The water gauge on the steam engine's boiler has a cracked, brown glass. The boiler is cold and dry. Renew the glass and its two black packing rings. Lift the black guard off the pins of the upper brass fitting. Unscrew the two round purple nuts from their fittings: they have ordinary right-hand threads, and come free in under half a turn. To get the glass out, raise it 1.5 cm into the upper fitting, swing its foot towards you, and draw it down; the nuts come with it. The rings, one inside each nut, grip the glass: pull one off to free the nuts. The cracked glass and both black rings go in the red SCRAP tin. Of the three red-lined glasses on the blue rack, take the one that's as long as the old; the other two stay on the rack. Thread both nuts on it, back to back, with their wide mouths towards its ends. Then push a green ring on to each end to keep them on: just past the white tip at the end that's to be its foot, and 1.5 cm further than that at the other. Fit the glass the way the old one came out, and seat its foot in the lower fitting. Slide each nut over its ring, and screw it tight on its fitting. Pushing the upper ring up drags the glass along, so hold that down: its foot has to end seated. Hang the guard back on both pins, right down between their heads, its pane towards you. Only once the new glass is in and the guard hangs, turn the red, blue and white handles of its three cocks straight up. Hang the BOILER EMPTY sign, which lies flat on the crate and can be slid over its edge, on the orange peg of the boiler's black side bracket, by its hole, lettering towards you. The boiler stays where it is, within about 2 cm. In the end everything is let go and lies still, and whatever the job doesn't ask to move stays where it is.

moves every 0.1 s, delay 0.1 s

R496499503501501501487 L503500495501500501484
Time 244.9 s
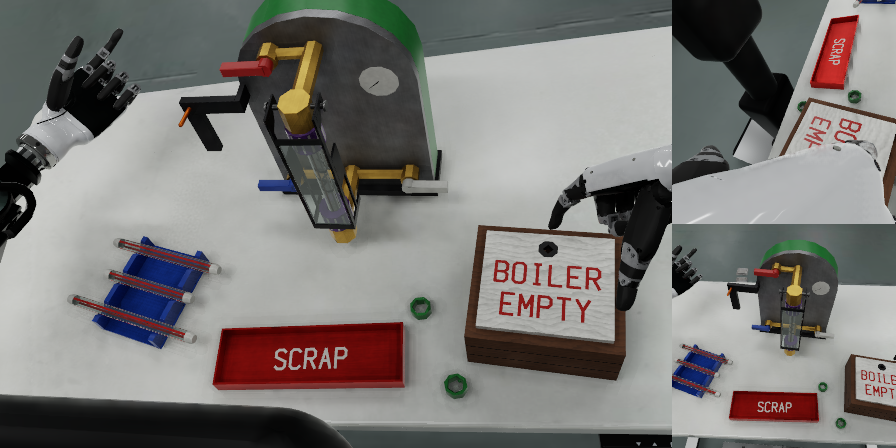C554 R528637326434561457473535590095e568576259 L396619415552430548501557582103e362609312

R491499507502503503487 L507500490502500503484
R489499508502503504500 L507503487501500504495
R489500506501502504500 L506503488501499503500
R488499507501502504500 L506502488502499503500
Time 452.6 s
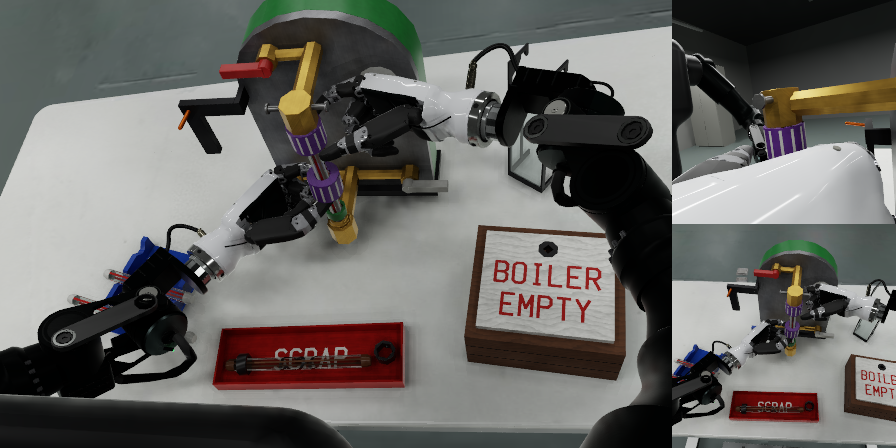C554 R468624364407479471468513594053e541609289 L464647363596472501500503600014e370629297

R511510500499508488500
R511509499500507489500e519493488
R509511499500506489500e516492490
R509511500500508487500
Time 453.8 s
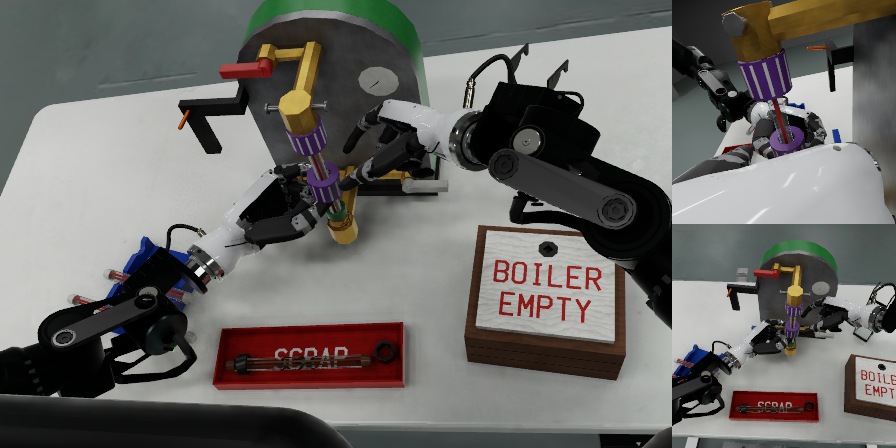C554 R472638364404527499505523597053e550607283 L464647363596472501500503600014e370629297

R494504499500502496500
R494503500500502497500
R493503500500502497500e499492506
R494502500501501497500e500490507
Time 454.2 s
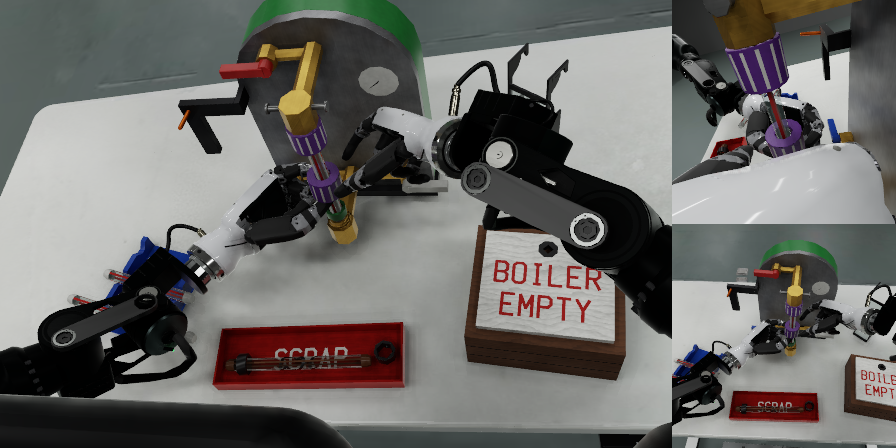C554 R469641363405532502510524597053e549606284 L464647363596472501500503600014e370629297

R497498503501501497500
R498500502500502498500
R496502500500502498500
R496502499e500491505
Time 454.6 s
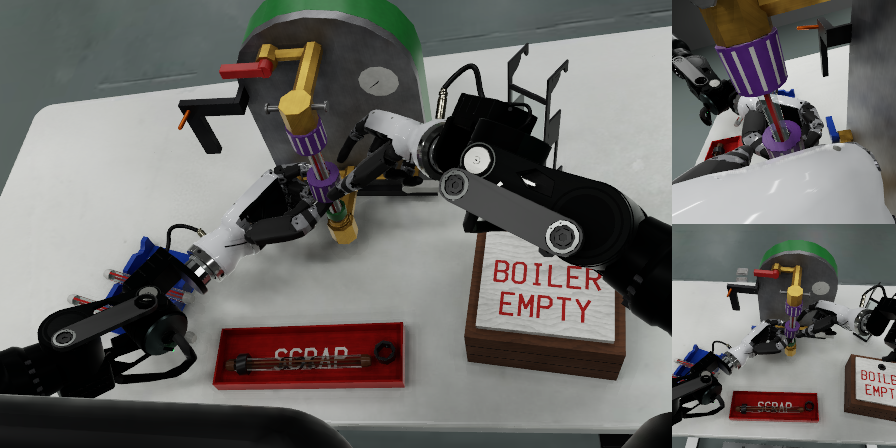C554 R469641364407536504513523597053e549604287 L464647363596472501500503600014e370629297

R496501500501500499500e501488506
R500497504
R499498502
R498500501
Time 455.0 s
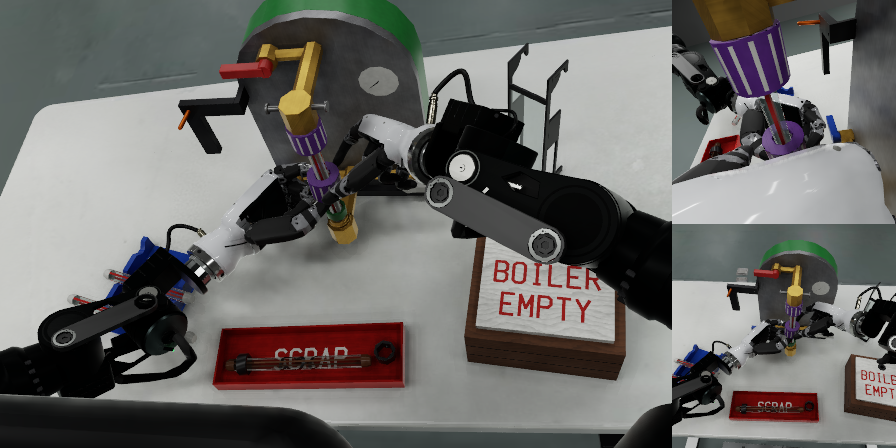C554 R467642364407536505513522597053e549601288 L464647363596472501500503600014e370629297

R497501500e500491505
R497501501e500489506
R499497504
R498499503
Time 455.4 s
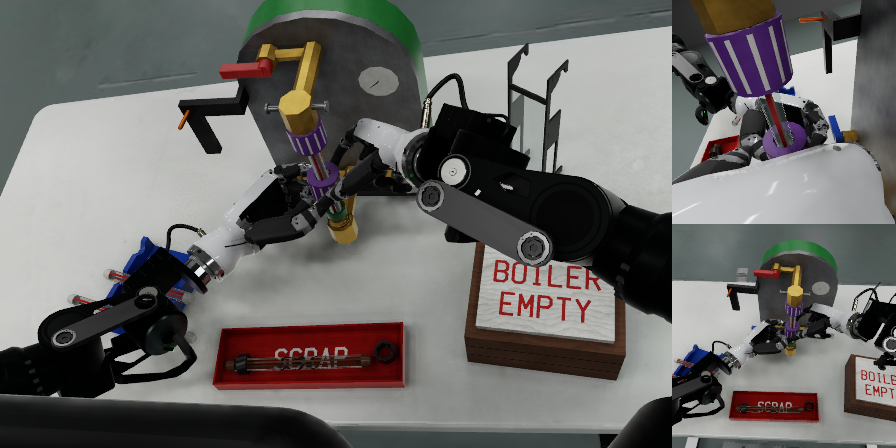C554 R466642364407537504513521597053e548599290 L464647363596472501500503600014e370629297

R497501501
R497501500e499491505
Re500491505
R501495504
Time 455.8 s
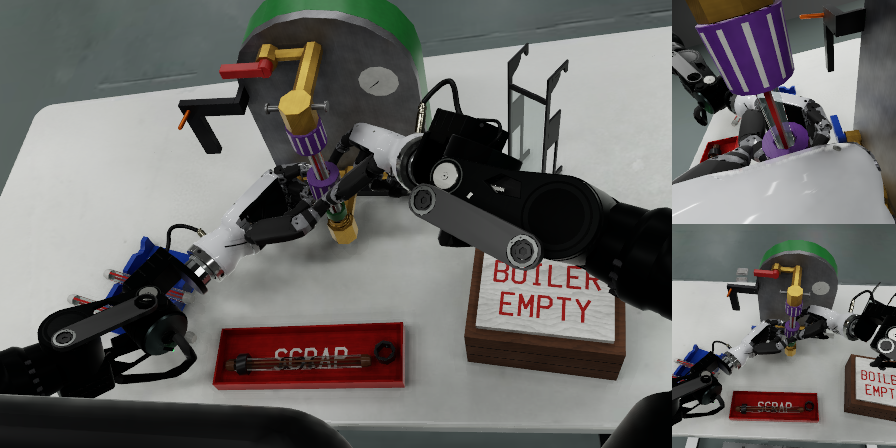C554 R464643363407537504513522597053e548598291 L464647363596472501500503600014e370629297

R501497502500501500467
R501499501500501500467
R501499501500501500486
R501499501500500500491
